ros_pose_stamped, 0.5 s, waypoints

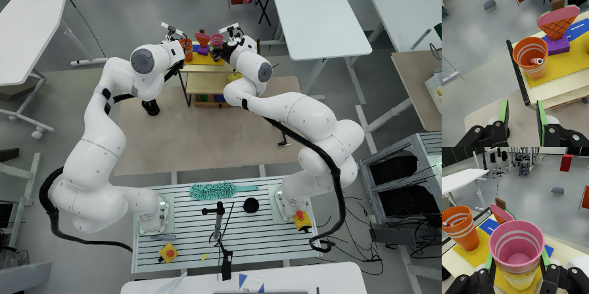R 641 -43 429, 82 45 -35, 48 -88 0, 63. L 561 153 466, 73 -11 -68, -37 -90 -25, 36. Camera -149 -4 1176, 35 -2 -93, -9 -100 -2
right_pose: {position: {x: 0.6412, y: -0.0434, z: 0.4291}, orientation: {x: -0.796, y: -0.203, z: -0.553, w: 0.139}}
right_gripper: {position: 0.0631}
left_pose: {position: {x: 0.5615, y: 0.1531, z: 0.4661}, orientation: {x: -0.888, y: 0.224, z: -0.400, w: 0.041}}
left_gripper: {position: 0.0359}

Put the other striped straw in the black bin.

right_pose: {position: {x: 0.6412, y: -0.0434, z: 0.4291}, orientation: {x: -0.797, y: -0.202, z: -0.552, w: 0.139}}
right_gripper: {position: 0.0229}
left_pose: {position: {x: 0.5719, y: 0.1087, z: 0.5008}, orientation: {x: -0.869, y: 0.252, z: -0.423, w: 0.049}}
left_gripper: {position: 0.0356}
